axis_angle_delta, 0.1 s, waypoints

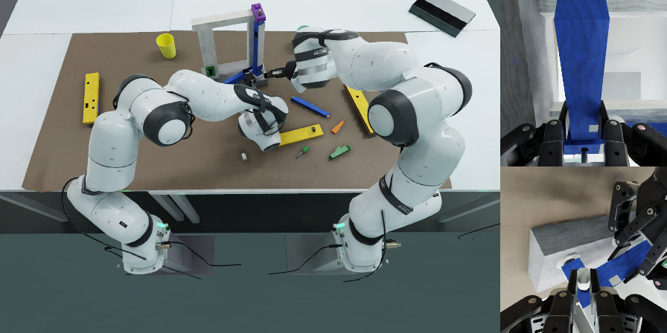R 582 -75 103, 37 69 -62, -49 71 50, 15. L 592 15 96, 96 27 2, -2 -2 100, 32. Camera -226 3 1034, 40 0 -92, -1 -100 0

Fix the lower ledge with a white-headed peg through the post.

right rotation: -0.75 -0.05 0.66 0.6; gripper: 0.0
left position: 0.1 -0.4 -0.1; rotation: -0.47 0.66 -0.59 0.5; gripper: 0.0
